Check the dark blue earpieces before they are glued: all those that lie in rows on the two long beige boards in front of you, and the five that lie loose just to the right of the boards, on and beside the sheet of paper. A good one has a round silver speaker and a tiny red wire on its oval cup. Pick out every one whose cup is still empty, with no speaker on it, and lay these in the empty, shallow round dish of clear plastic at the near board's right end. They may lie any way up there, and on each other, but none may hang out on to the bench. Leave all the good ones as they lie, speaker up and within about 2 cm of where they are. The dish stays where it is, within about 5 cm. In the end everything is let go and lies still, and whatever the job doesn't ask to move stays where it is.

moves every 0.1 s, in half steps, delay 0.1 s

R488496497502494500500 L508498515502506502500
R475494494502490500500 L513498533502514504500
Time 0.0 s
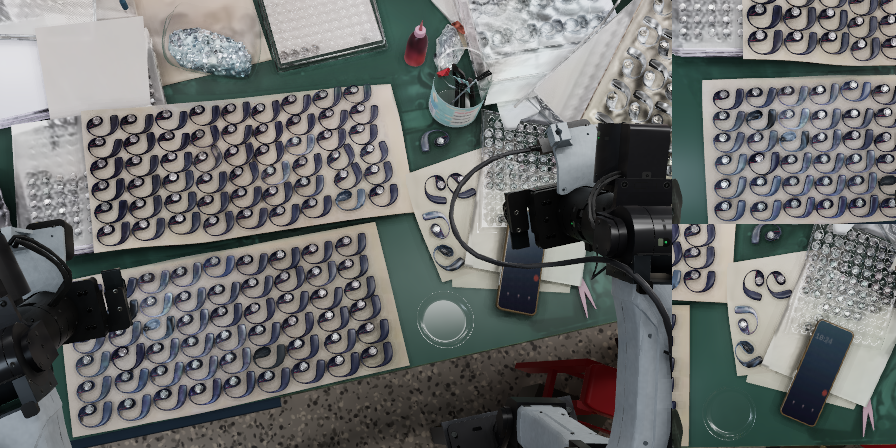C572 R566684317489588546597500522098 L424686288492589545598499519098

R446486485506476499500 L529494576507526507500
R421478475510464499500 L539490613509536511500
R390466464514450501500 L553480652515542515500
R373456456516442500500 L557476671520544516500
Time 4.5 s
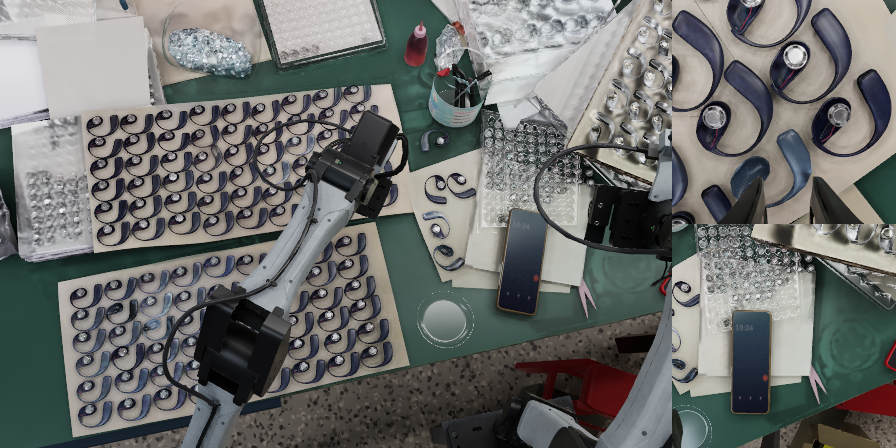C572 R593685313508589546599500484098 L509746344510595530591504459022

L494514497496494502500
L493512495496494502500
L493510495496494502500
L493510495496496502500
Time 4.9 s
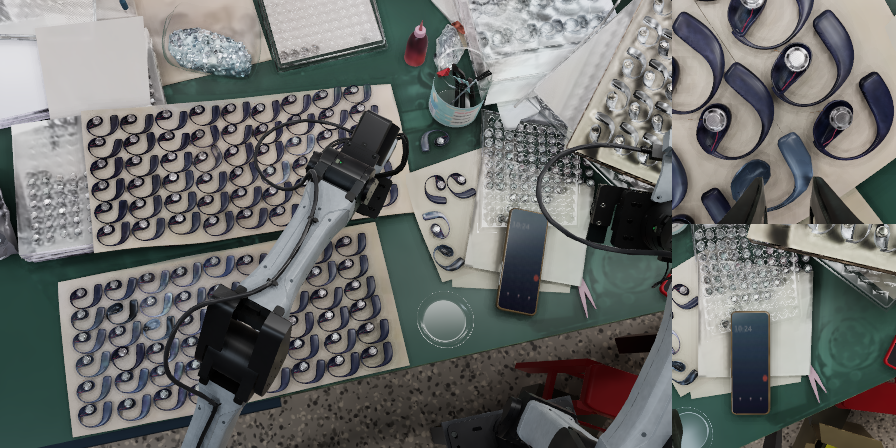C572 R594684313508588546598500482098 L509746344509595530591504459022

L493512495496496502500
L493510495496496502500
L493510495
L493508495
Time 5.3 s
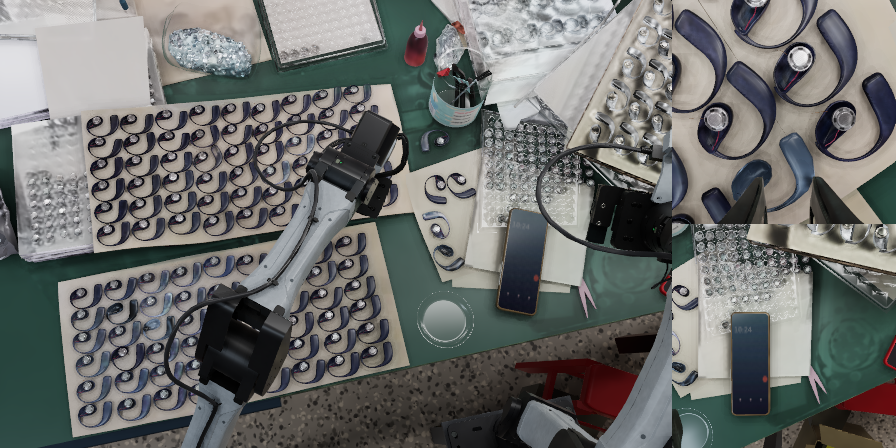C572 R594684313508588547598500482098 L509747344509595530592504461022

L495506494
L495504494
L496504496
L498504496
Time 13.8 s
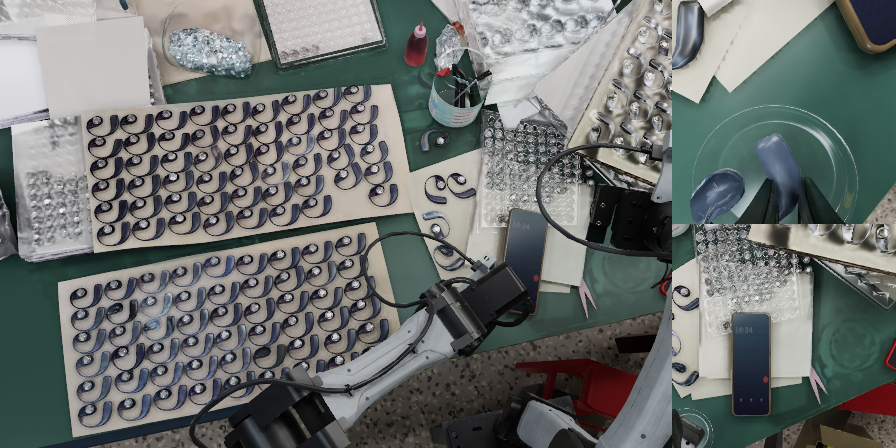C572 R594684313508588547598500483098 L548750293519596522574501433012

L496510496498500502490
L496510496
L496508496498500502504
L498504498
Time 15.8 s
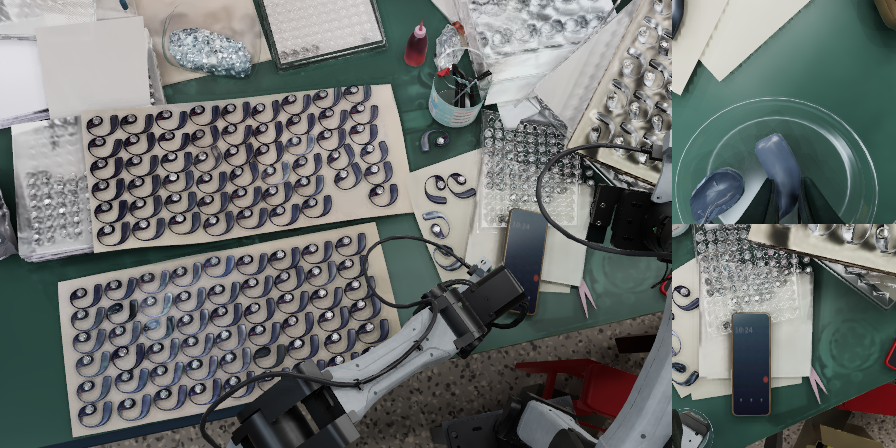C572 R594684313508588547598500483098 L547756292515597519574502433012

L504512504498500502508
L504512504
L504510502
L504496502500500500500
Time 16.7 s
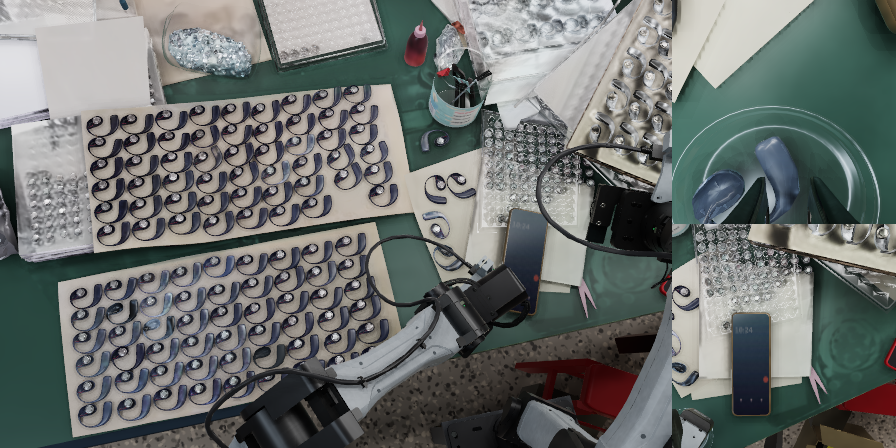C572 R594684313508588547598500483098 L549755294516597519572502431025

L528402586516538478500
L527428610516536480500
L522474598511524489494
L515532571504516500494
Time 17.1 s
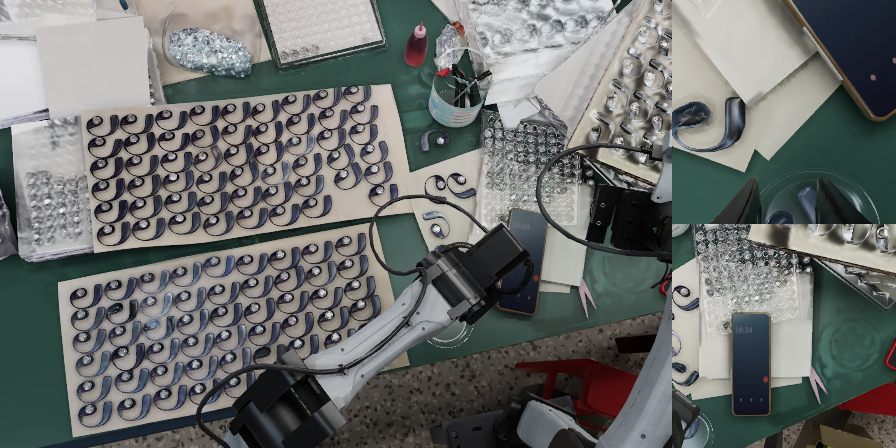C572 R594684313508588547598500483098 L554741310530591527565501424024

L501560528495512507500
L495550509493508507500
L498518502496506502500
L503500506
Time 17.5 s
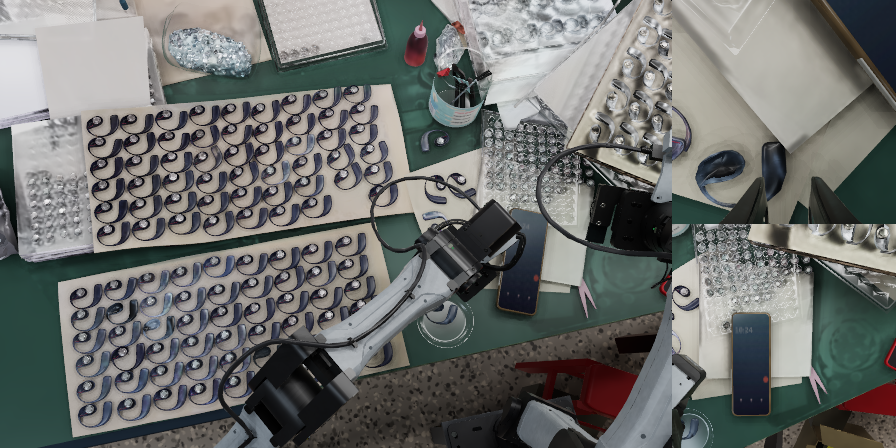C572 R594684313508588547598500483098 L553750314526594523563501423021

L505496506
L502500504
L502500504
L502500504
L502500504
L502500504
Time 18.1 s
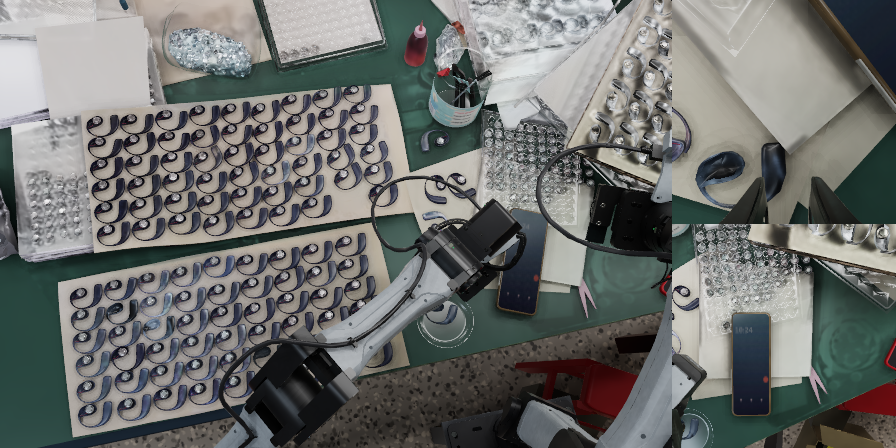C572 R594684313508588547598500483098 L553750314527594523563501422021

L502500504
L503500506
L503500506
L502500504
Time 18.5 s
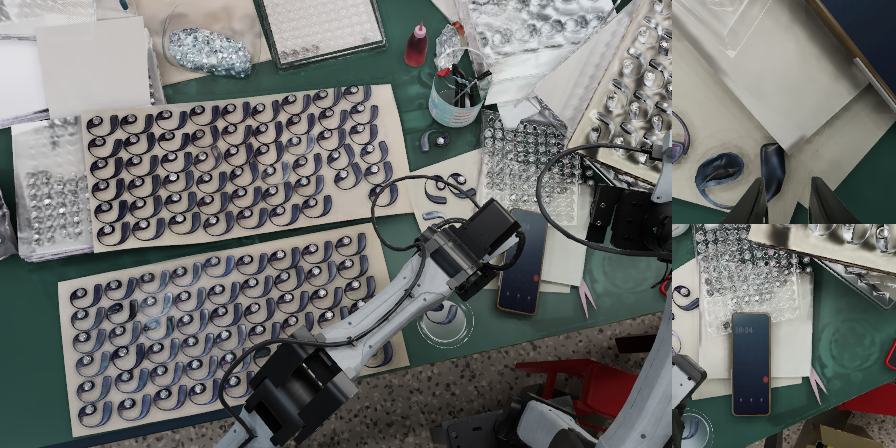C572 R594684313508588547598500483098 L553750314527594522562501421021

hold
hold
hold
hold
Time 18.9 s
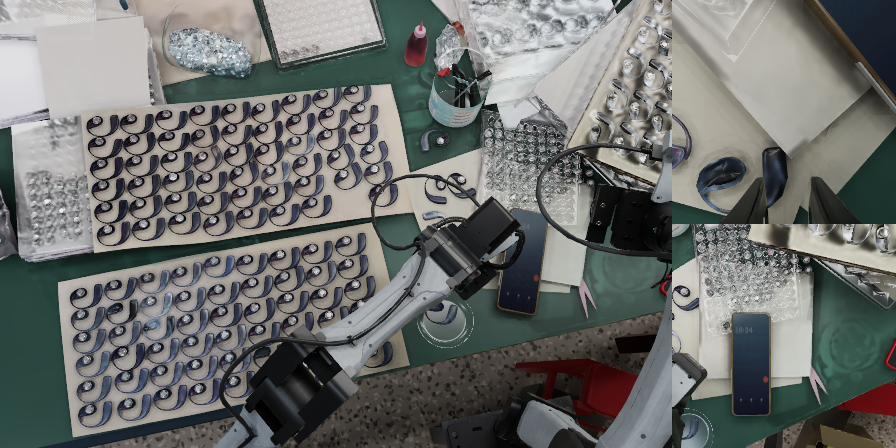C572 R594684313508588547598500483098 L553750315528593523562501421021

hold
L498506504
L495514507498498502500
L495520509
L493526511496498504500
L495526507
L494522503496498504500
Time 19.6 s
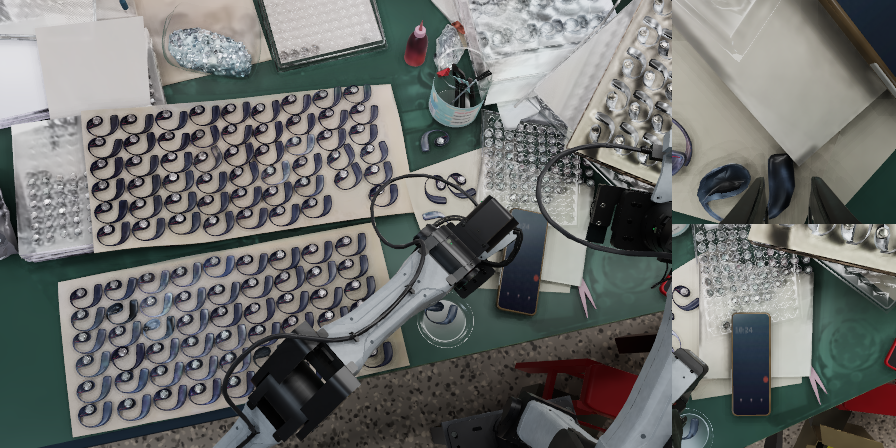C572 R594684313508588547598500483098 L553753316527594522562501422021

L494518499
L496518498
L496518498
L496520498496500504500
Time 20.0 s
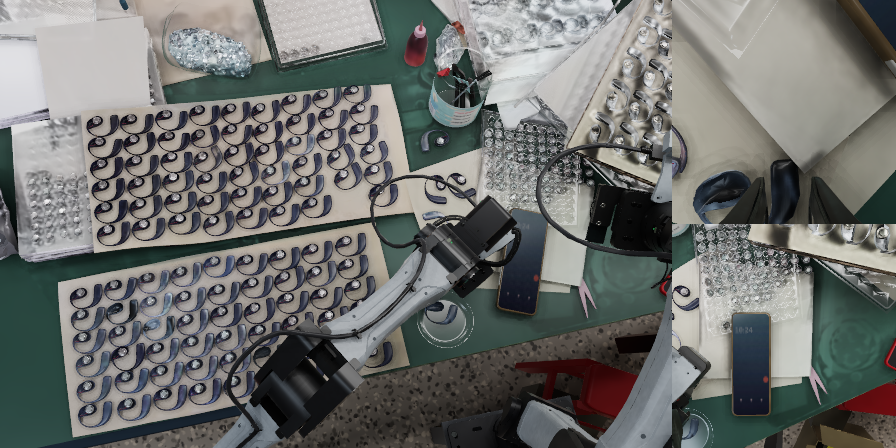C572 R594684313508588547598500483098 L553755316526594522563501422021

L496522498
L496524498496500504500
L494516497
L496508496
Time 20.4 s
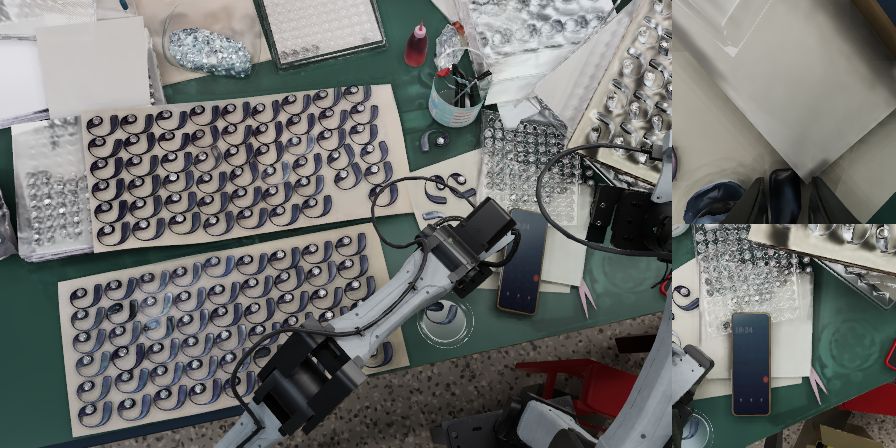C572 R594684313508588547598500483098 L553758316525595521563501422021

L496506498
L496506498
L496506498
L496506498
L496506496
L496504498
L496506498
L496506498
L496506498
L496504498
L496504498
L496506498
L496508498
L496508498498500502487
L496508498498500502487
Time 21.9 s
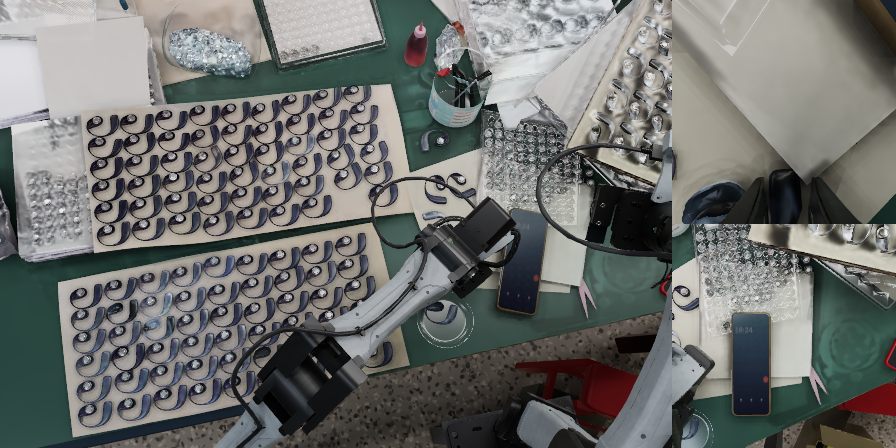C572 R594684313508588547598500483098 L553758316525595521562500422014

L496508496498500502494
L498508496
L498508496
L498506496
L498506496498498502504
L498506496
L502490502502500500500
L509474505504500496500
L513444507507500491500
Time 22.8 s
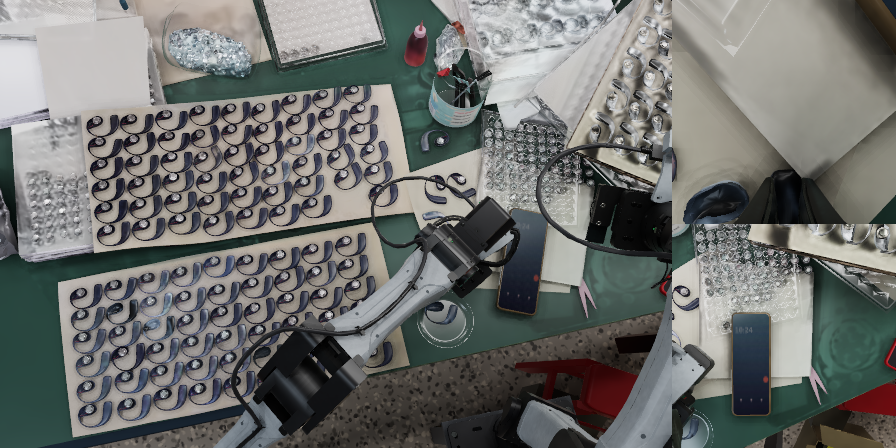C572 R594684313508588547598500483098 L552758316525595520562500422013

L515416511513500487500
L514368499518500480500
L513318487526500473500
L503318429525502471500
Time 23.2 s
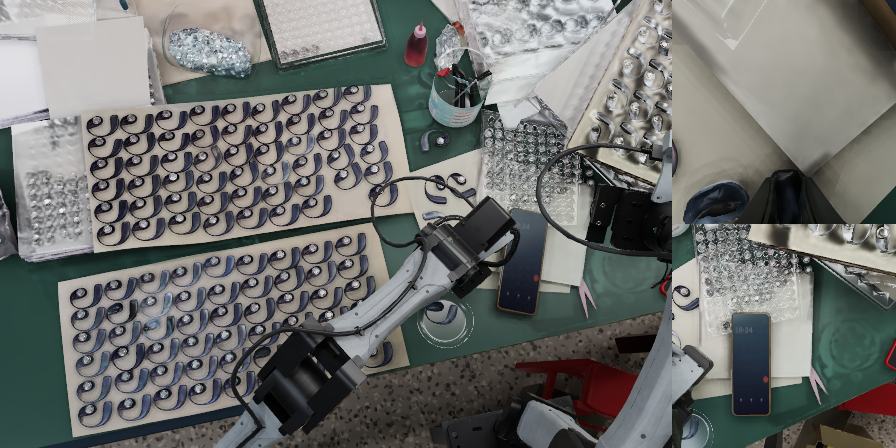C572 R594684313508588547598500483098 L550751314526594521562500422013

L497336382523506470500
L497412364516506478500
L503474383511506485500
L510524437505500493500
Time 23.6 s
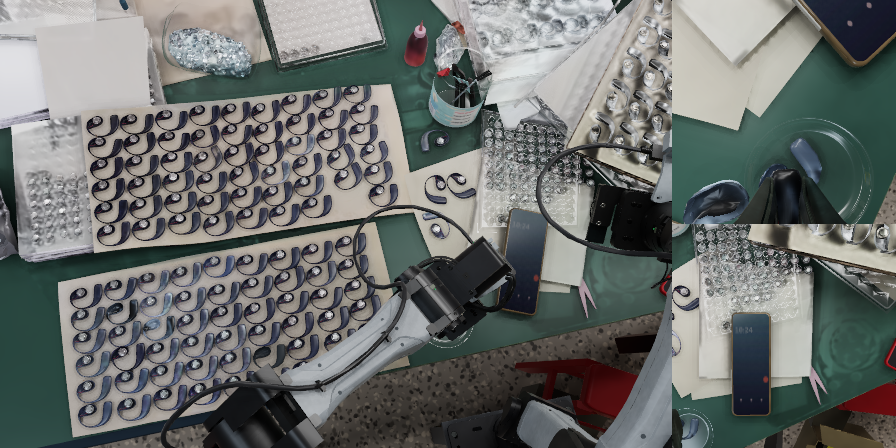C572 R594684313508588547598500483098 L547744290529594520556500417013

L511544473502498500500
L520520502506496495500
L523510506505498493500
L518498504507498493500
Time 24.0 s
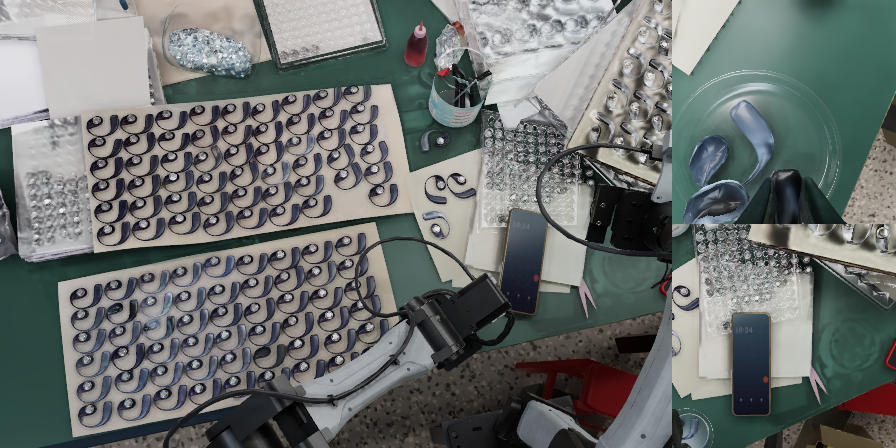C572 R594684313508588547598500483098 L546752288525595517556500417013

L517488504507498493500
L517482504507498491500
L516482502507498491500
L516480502507498491500
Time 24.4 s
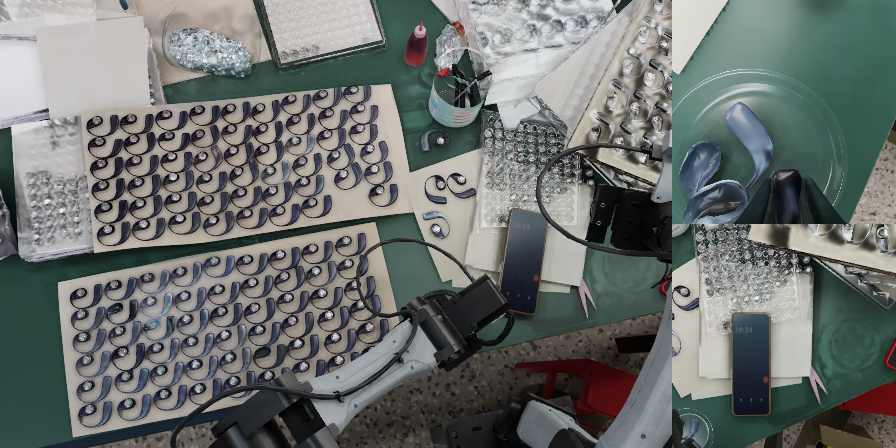C572 R594684313508588547598500483098 L546754288525595517556500417013

L514478503507498491500
L514480503507498491500
L515480505507498491500
L513478505507498493500
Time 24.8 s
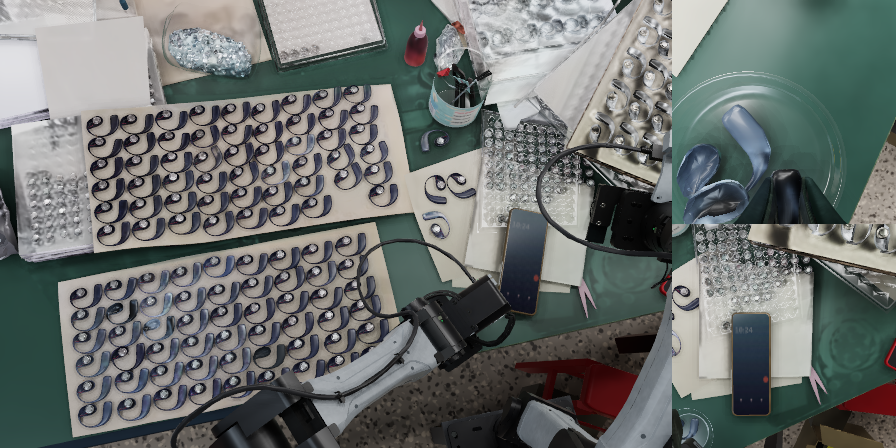C572 R594684313508588547598500483098 L547754288526595518557500418013

L511478505505498493500
L507478505505498493500
L504480504504498496500
L502480502
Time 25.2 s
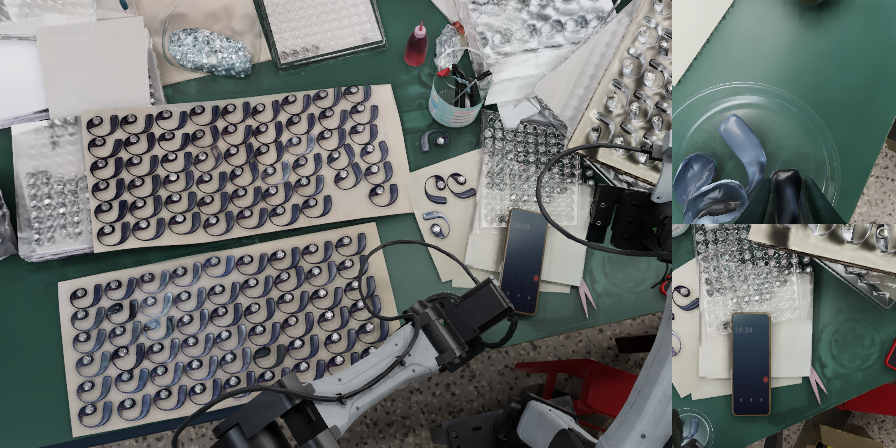C572 R594684313508588547598500483098 L548753288527594520557501418013

L502482502
L502488500
L500494500
hold
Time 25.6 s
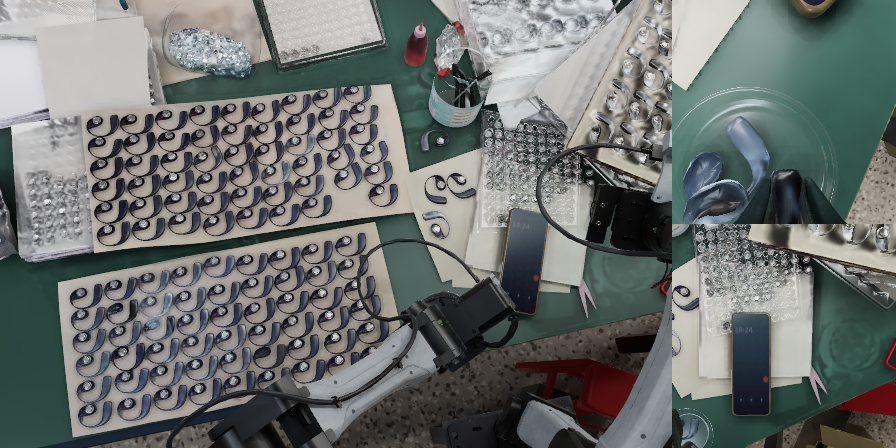C572 R594684313508588547598500483098 L548751288528594521558501418013

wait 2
L500510500
L500518500496500504500
L500522500
L500528500496500504500
L500530500496500504500
L500532500497500506500
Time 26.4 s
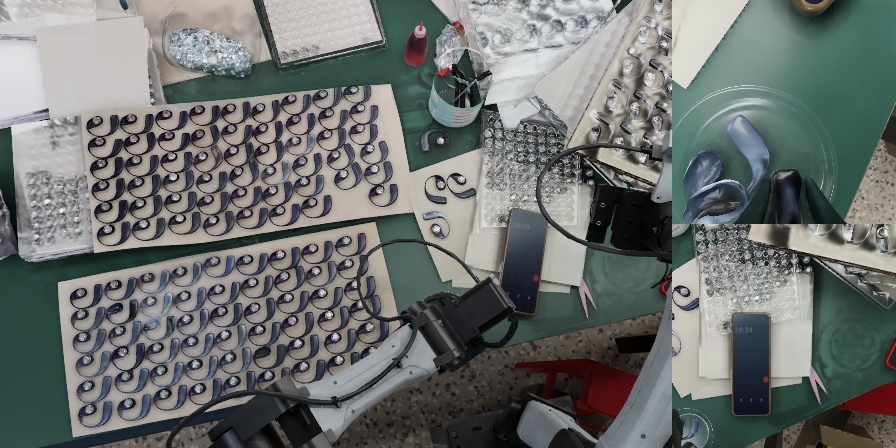C572 R594684313508588547598500483098 L548751288528594521558501418013

L500534500497500506500
L500534500497500506500
L500534500495500507514
L500534500495500507507
L500532500496500504500
L498526500
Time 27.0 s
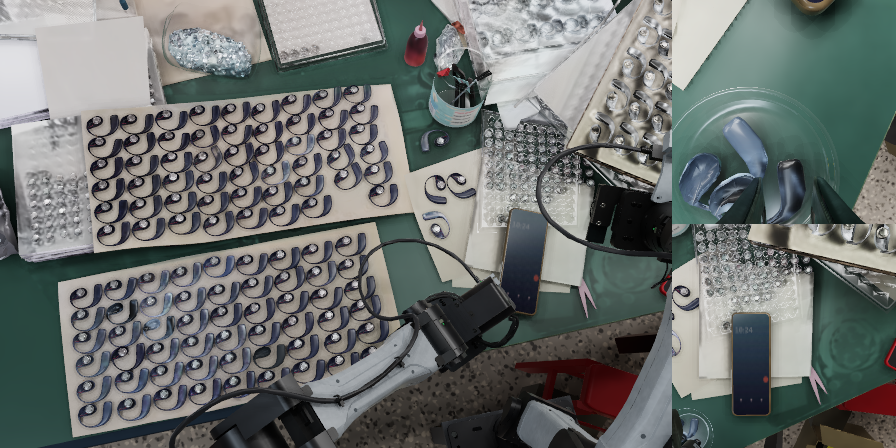C572 R594684313508588547598500483098 L548754288526594520558501418020

L502502500500500500500
L504482504502500496500
L509454505505500489500
L513426509511500485500
L482398502510496481500
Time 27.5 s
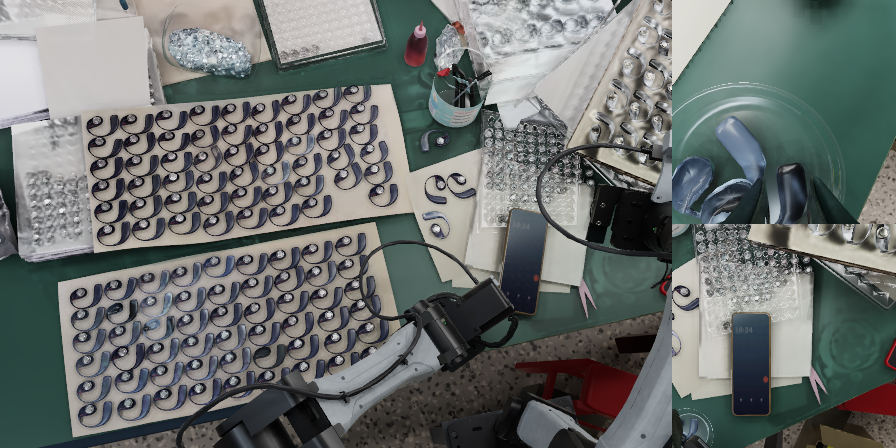C572 R594684313508588547598500483098 L548755288526595519558501418020

L451372497512490479500
L394398482505480485500
L353442474496472496500
L326492471486462505500
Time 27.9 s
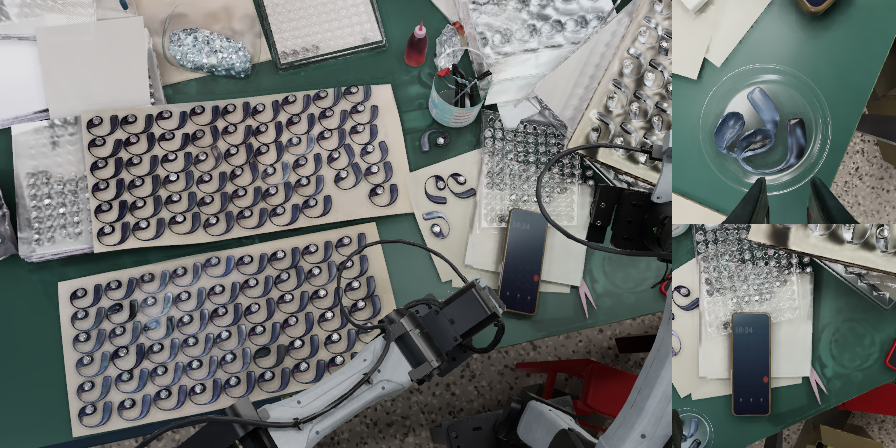C572 R594684313508588547598500483098 L537739285532591525563499422020

L322518467481458510500
L323520461483454508500
L325514461486452503500
L332512462490450501500
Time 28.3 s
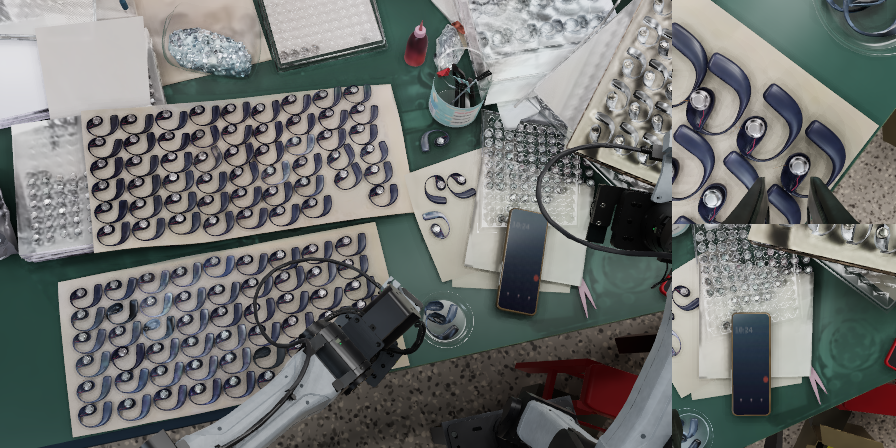C572 R594684313508588547598500483098 L507743280520595522579497439020

L340514463494450501500
L370522464492460501500
L396530462492470503500
L435532474490480505500
